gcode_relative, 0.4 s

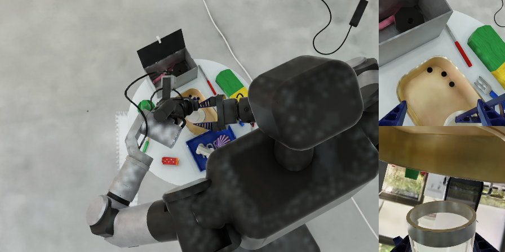R 313 40 115, 46 80 -39, -89 37 -27, 54. L 370 55 166, 43 -51 -74, -49 -82 28, 70. Camera -32 246 1377, 25 -13 -96, -47 -89 0

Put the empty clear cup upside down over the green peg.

T1 G91 G1 X0.0 Y0.0 Z0.0 A0.0 B0.0 C0.0 S13.4
T2 G91 G1 X-48.5 Y9.3 Z2.0 A1.6 B-1.1 C-5.9 S70.9
